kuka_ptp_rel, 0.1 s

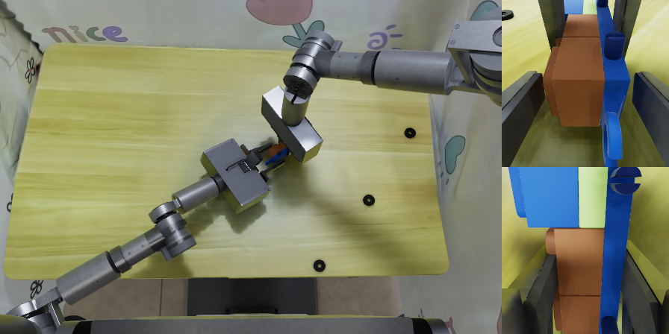R joints -3 102 -36 -54 110 60 118, 459 -85 44, 0 0 -100, -83 -56 0, 26. L joints -86 -89 149 -92 12 20 -10, 439 -55 33, 52 -78 -34, -83 -56 0, 45. Camera 87 2 995, 32 0 -95, -1 -100 0

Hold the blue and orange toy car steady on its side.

R: GRIP(13.7)
L: PTP_REL {A1 0.17, A2 -0.43, A3 -0.39, A4 0.01, A5 -0.81, A6 0.18, A7 1.05}
L: GRIP(43.9)
